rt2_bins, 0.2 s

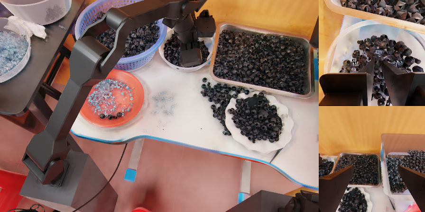R 349 -309 298, 79 -2 -61, -1 -100 2, 86. L 469 11 39, 25 -26 -93, -94 -28 -18, 10. Camera -123 -3 712, 47 10 -88, 21 -98 0

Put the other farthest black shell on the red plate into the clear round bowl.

0 128 128 128 128 128 128 0 128 128 126 128 128 128 186
